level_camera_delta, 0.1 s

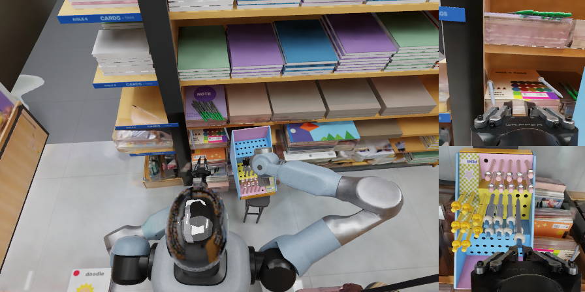R 138 1053 626, -10 82 56, -98 0 -19, 9. L -81 1172 708, 2 23 97, 100 -5 0, 21. Camera 1286, 0 83 55, 100 0 0

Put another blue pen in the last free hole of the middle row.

R500501499500500500491 L473510539486490500501
